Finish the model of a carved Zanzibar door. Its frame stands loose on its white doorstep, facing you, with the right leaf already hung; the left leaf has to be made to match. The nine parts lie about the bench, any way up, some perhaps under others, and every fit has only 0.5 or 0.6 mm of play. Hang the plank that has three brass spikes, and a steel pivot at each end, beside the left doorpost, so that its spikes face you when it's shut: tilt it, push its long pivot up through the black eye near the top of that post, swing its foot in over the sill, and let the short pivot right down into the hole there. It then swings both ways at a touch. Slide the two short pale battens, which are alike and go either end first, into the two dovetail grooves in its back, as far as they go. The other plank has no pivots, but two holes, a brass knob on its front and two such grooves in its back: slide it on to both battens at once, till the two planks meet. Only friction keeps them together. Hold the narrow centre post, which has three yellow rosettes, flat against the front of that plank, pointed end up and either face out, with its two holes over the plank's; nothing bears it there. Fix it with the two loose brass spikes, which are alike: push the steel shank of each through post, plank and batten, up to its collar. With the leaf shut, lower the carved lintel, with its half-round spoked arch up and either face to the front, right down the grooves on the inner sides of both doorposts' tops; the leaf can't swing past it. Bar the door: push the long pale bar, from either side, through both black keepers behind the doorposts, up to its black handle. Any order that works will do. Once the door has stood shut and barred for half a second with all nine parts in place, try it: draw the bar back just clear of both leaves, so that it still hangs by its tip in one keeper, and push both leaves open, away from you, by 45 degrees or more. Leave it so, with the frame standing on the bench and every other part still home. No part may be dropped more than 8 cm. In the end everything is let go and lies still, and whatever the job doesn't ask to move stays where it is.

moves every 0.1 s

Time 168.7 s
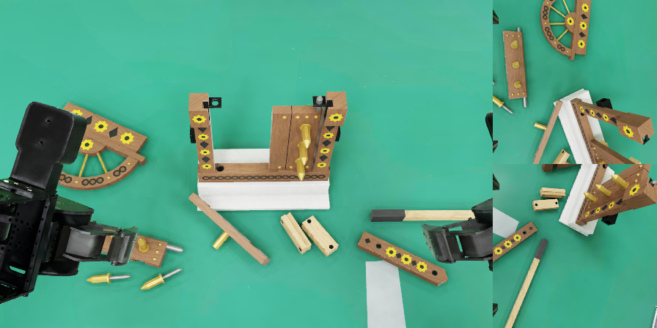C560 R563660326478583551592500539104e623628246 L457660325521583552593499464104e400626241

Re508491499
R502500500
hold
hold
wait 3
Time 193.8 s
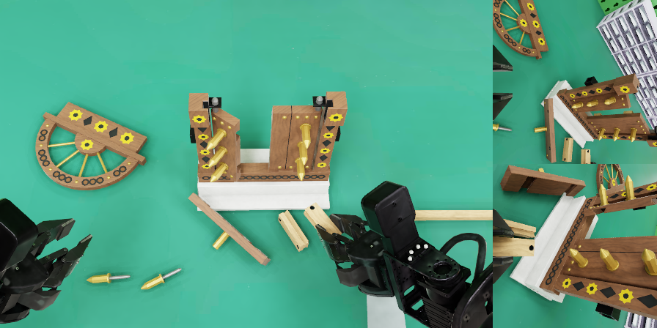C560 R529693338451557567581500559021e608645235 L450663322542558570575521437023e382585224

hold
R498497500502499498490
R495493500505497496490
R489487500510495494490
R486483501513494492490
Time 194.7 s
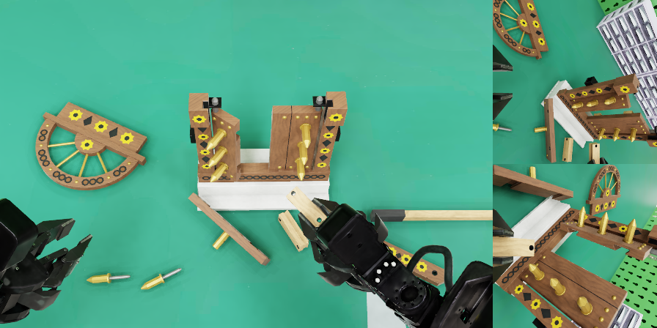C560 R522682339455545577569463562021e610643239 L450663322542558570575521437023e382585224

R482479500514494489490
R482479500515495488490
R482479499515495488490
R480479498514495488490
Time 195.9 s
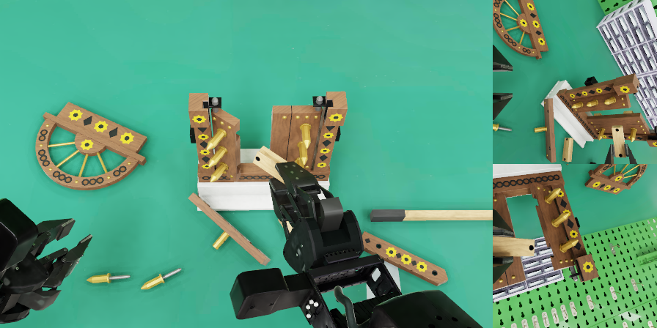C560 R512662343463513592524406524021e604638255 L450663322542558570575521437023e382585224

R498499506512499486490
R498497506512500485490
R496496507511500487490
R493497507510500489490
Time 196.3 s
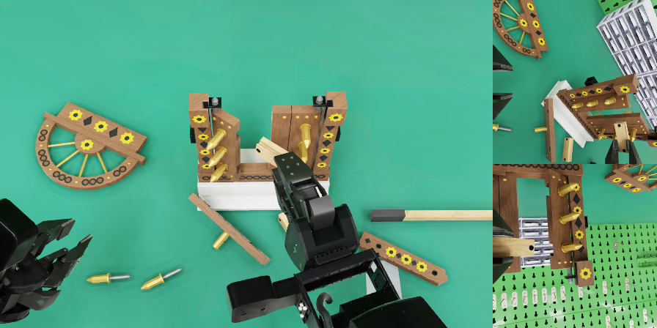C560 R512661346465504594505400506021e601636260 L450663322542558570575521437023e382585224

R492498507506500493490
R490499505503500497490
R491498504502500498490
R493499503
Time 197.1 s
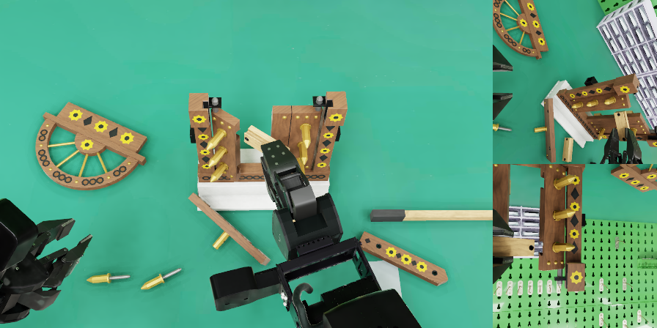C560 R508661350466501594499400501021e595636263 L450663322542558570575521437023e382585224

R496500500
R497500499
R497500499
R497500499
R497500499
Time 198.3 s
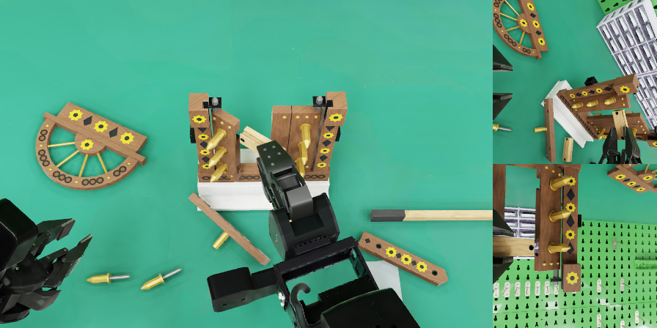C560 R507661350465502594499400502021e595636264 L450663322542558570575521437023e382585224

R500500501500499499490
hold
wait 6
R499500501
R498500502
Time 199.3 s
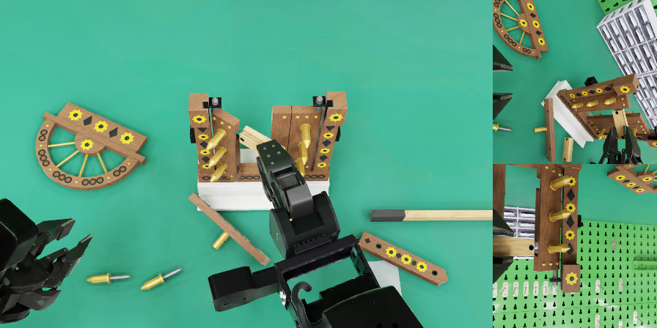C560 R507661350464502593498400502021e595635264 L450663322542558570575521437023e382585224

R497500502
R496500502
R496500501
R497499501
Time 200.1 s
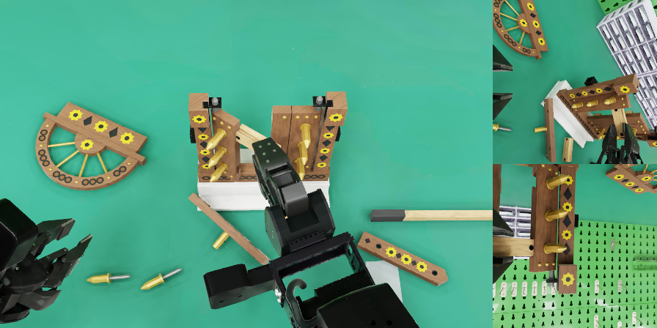C560 R505661351464502593498400502021e594635265 L450663322542558570575521437023e382585224

R498501501
R498500500
R497500500
R498499500
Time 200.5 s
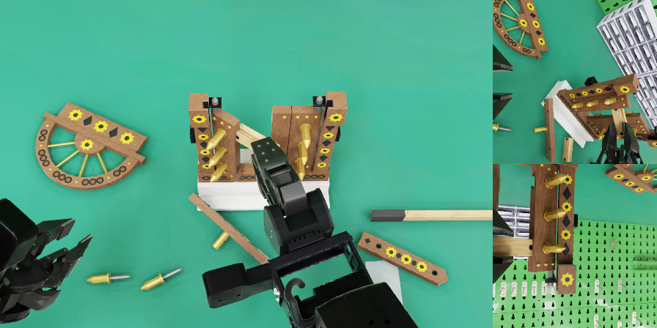C560 R505661351464502593498400502021e594635265 L450663322542558570575521437023e382585224

R498499501
R499500501
hold
hold
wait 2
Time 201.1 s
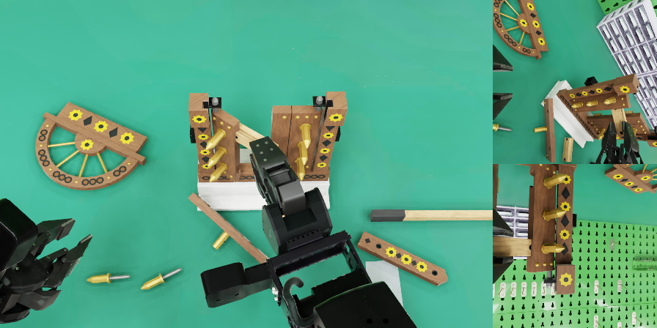C560 R504661351464502593498400502021e593635265 L450663322542558570575521437023e382585224

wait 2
R499500501
R498500502
R497500502
R496500502
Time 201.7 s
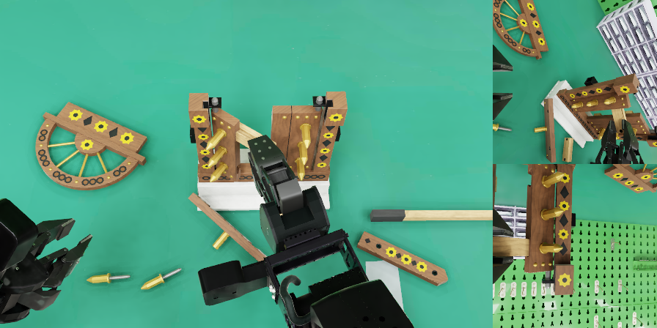C560 R504661352464502593498400502021e592635265 L450663322542558570575521437023e382585224

R495500502500501501490
R495500503
R495500503
R495500502500501500490
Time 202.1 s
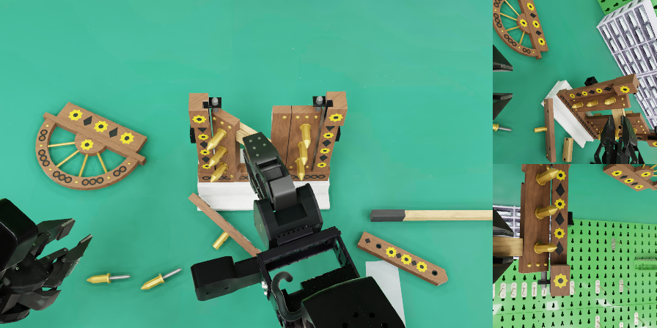C560 R502661353466502594499400502021e590636266 L450663322542558570575521437023e382585224

R494500502
R494500502
R496500502
R497500501
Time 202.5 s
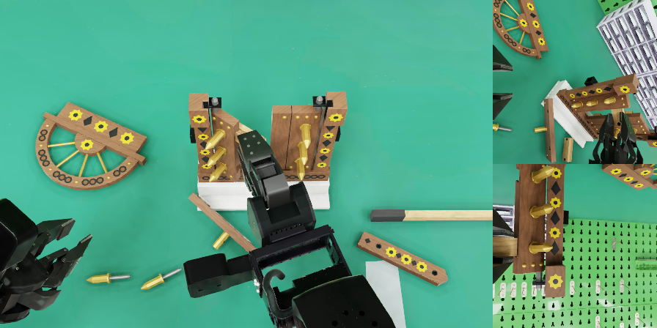C560 R500661354466502594499400502021e588636266 L450663322542558570575521437023e382585224

R498500500
R498500500
R498500500
R498500500
R498500500
R498500500
R498500500
R498500500
R498500500
R498500500
R498500500
R498500500
R498500500
R499500500 L501498500498498499509
R500500500 L502495500496495499509
R500500500500500500514 L506489502495492499506
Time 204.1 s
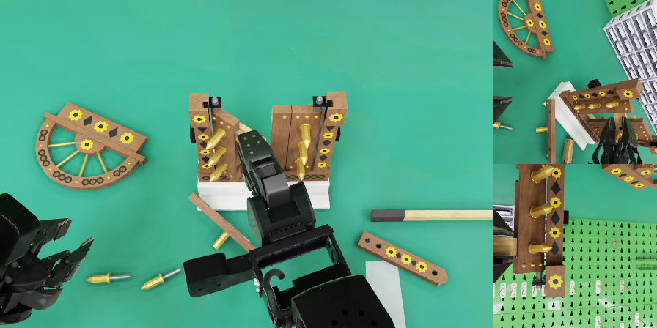C560 R500661354467502594499400502021e588636266 L450663321539561569579517441031e382585224

R500500500500500500514 L508486503493489498500
R502500496500500500512 L510483504492488497500
R503500492 L511481505493487497500
R506501485 L511480505493486498500
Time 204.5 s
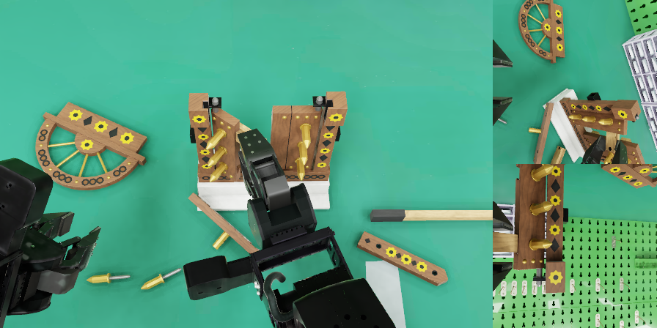C560 R501660352467501594499400501034e589636266 L453658322527569567590507456031e383588228

R508503479 L511480504493485498500
R509504480498500501500 L512479506494485498500
R510504484497499501500 L511481505494485497500
R516503485495499504500 L510482506494485497500
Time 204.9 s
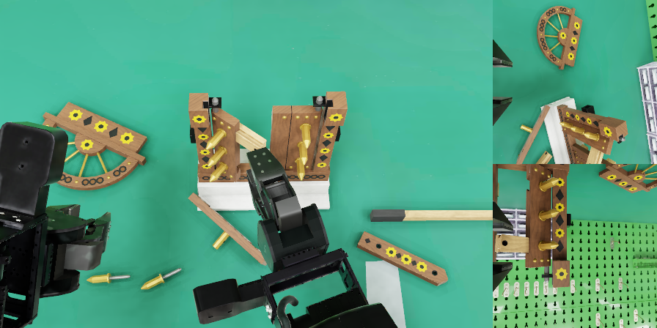C560 R504660345466503594501400504034e594637263 L457652322514576563598501478031e385596235

R522503484492500507500 L509483505494484498500
R528503486489500510500 L515490506496485498500
R531502488487499512500 L520497507496486498500
R533501490488500512500 L527510505495489498500
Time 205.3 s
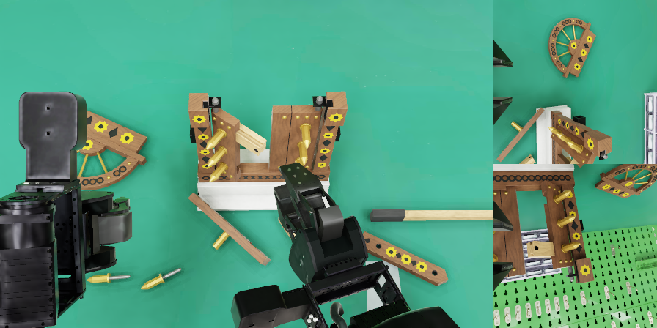C560 R514661340463513592516403520034e606636256 L462649324501580559600498500031e391606245

R531501490488501511500 L531517506497491499500
R522501493492501508500 L524516504498494499500
R519500494493501507500 L524518503498495499500
R520502493491501508500 L524521505498493500500
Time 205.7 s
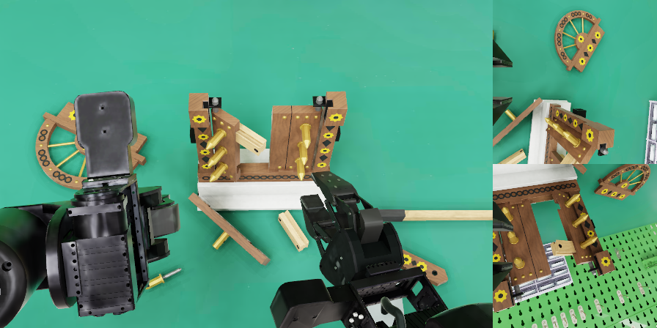C560 R523661337462521590528410533034e616634248 L472656327496582558599497511031e401617253

R523501493491501508500 L530525503497494499500e525516520
R523501493491501508500 L529524504497494499500e524512519
R523501492490502508500 L527523505498494500500
R523501493491502507500 L528523505498494500500
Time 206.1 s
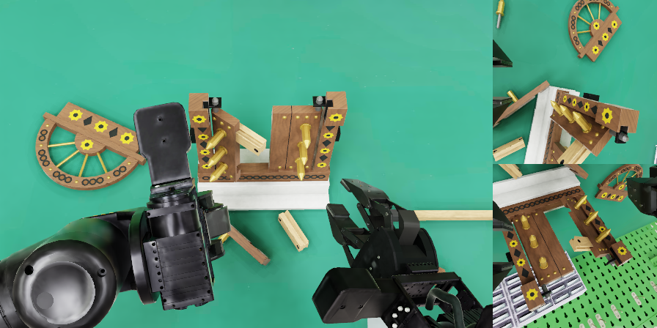C560 R531662335460529587539419544034e623630242 L484665329492584554598496521031e411622261

R523500493491502507500 L527523505498494501500e523491528
R524502493490502507500 L527522506499494501500
R523500493491502507500 L527522506499495501500
R523501493491502507500 L526522506499494501500
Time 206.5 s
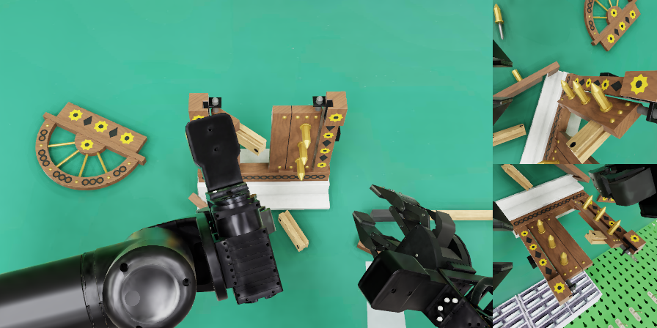C560 R539662332459536583549432554034e630625236 L496674331488585551595496530031e422621271

R522501492491502508500 L526522506499493501500e534495522
R523501493491503507500 L526522505499494502500
R523501493490503506500 L527522506499495502500
R523500493490503506500 L527523506499494501500
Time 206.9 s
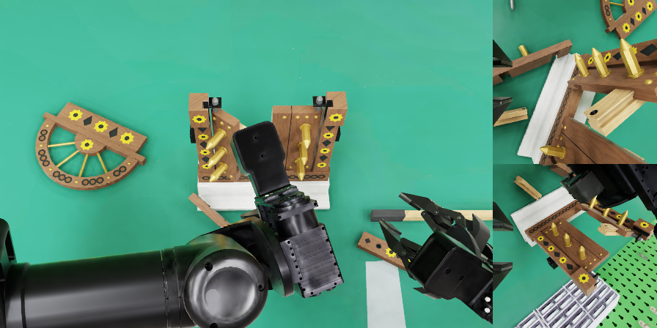C560 R548662329457544579558446561034e635619231 L507683334482586549592498538031e436622278

R523500493491503506500e511484486 L526523505499493500500
R523501492491504507500e511483486 L524523504499493501500
R522502492490504507500 L522520504499494501500e535500505
R522502495492503504500 L518517504499495501500e529496505
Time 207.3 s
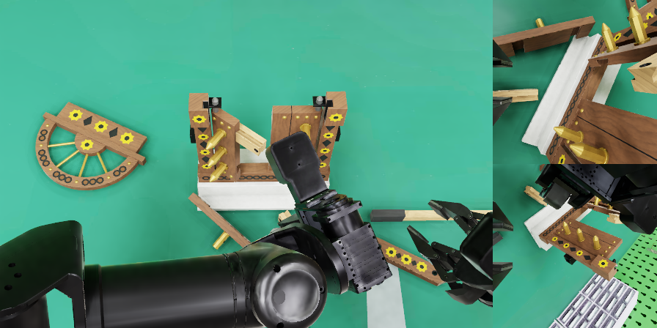C560 R556662326456550575566462565034e640612227 L517691335478587545589498546031e450625279

R515502497495502502500 L510509505
R513502496495502502500 L507506503500498500500
R512502494494502504500 L505506502
R514501496495502503500 L505506501500498500500
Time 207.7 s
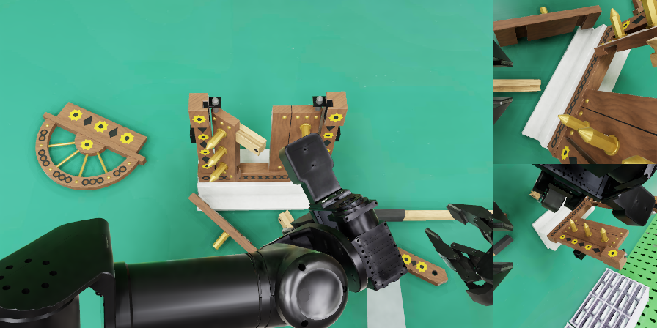C560 R560662325455553572570470565034e642606225 L520694336477586545587499549031e456624280

R512503496495502502500 L504505501e511493504
R510502497496502501500 L504505501e510491506
R506501498 L501501504
R506501498498500501500 L499500503
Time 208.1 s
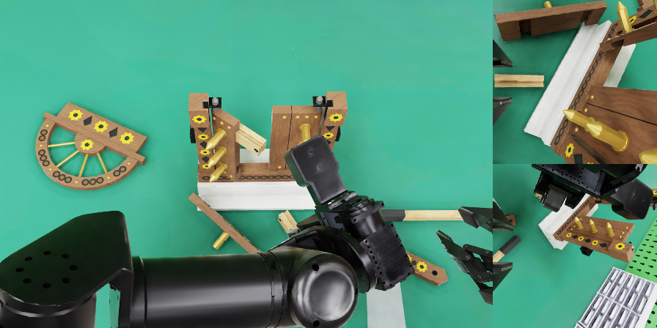C560 R563663324456556570572475565034e643603225 L522695336476586544587499549031e459622281

R507502497497501502500
R509502497496502501500
R506501498 Le503491505
R504501500 Le503491505
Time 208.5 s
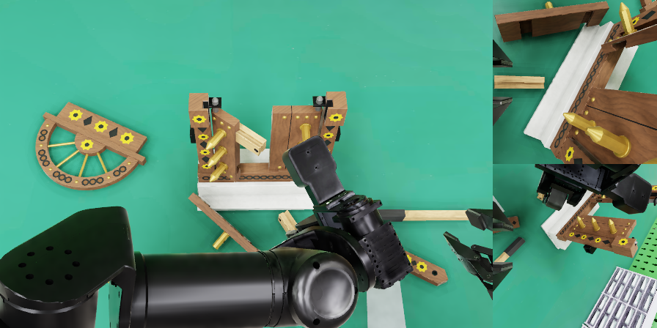C560 R565663323456557569573479565034e644600225 L521696336476587544587499550031e459621282

R502502499 L500497502
R501502499
R501502498 L501501498
R501502498
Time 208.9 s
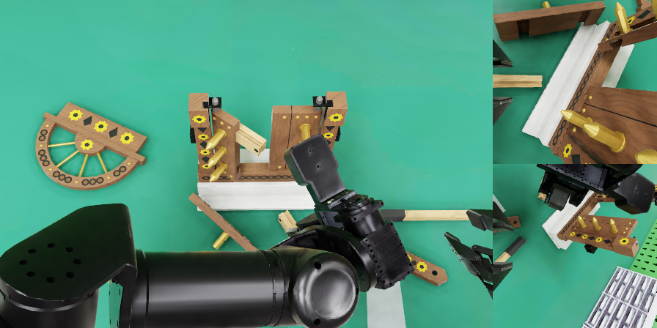C560 R565663323456557569573479565034e644600225 L522695337476586544587499550031e459621282

hold
hold
hold
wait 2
L499504500500499500500
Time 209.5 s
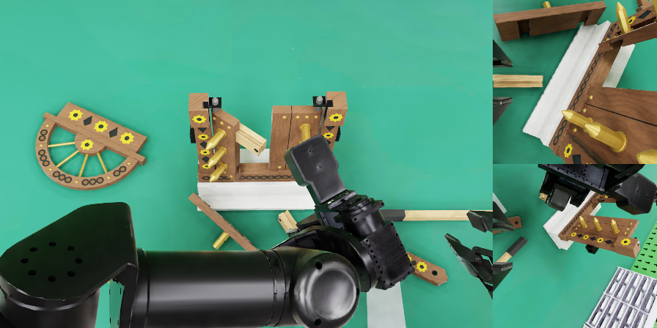C560 R566663323456558569573479565034e644600224 L522695337476586544587499550031e460620282

L499507501
L498512501499500501500
L498515500
L498516500
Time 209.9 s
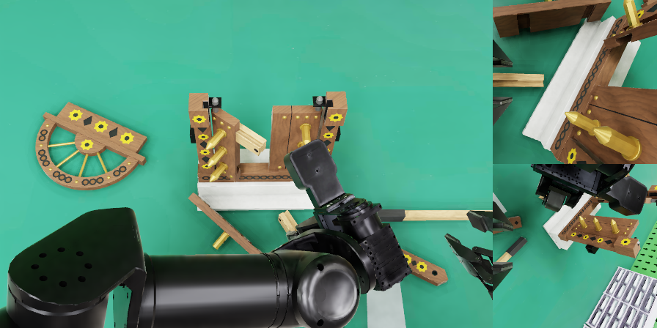C560 R566663323456558569573479565034e644600224 L522699337476586544587499550031e461621281

L497517500e507502498
L497515500e506501499
L497510502
L498507502
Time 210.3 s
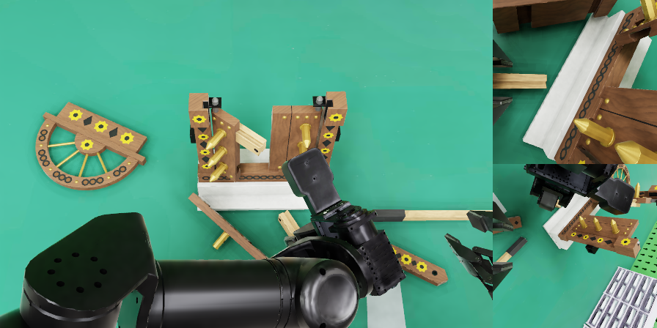C560 R566663323456558569573479565034e644600224 L521704337476586544587499550031e463622281

L498506500
L499504500499500501469
L499502500499500501469
L499501500500500500480
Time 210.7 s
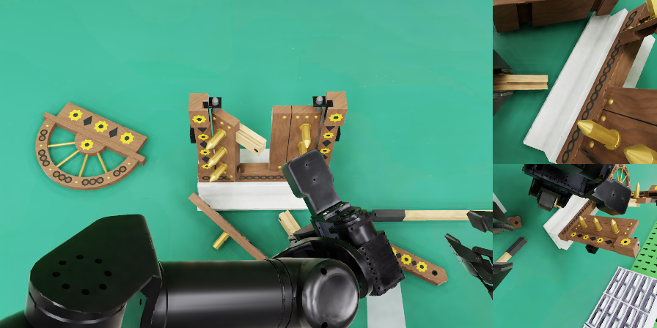C560 R566663323456558569573479565034e644600224 L521705337475587543587500550016e464623280

L499500500500500500485
L498500500500500500485
L499500500500500500485
L499496501
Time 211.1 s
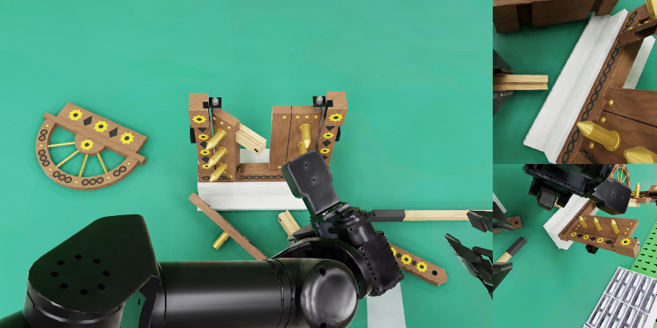C560 R566663323456558569573479565034e644600224 L521705337475587543587500549016e463623280

L499491501
L500481501
L501473501
L502474502
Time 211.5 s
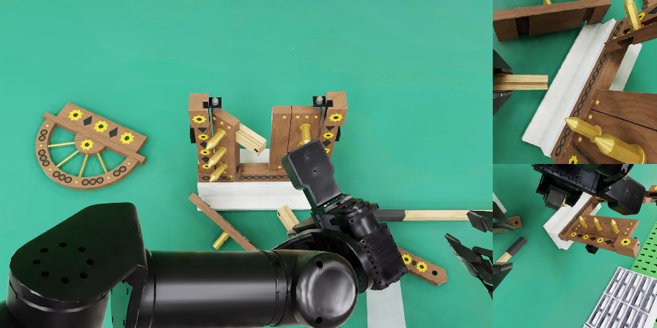C560 R566663323456558569573479565034e644600224 L520698337475587543587501550016e461620282

L502479502
L501489501
L501495501
hold
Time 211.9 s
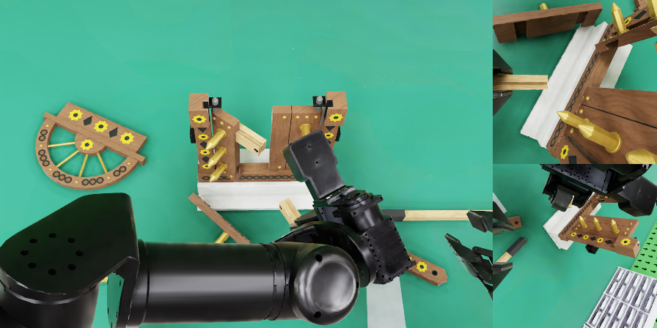C560 R566663323456558569573479565034e644600224 L521694337475587543587500549016e459618284

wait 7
L499499500500503500490
L498498499501506500490
L497496498501511500490
L496496496501515500490
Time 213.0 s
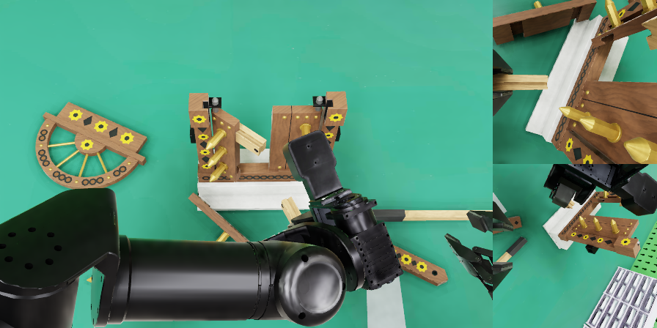C560 R566663323456558569573479565034e644600224 L520693337481586547592499539016e454616284

L494494496503517500490
L493494495503518501490
L493495494503518501490e477483504
L493494495504518501490
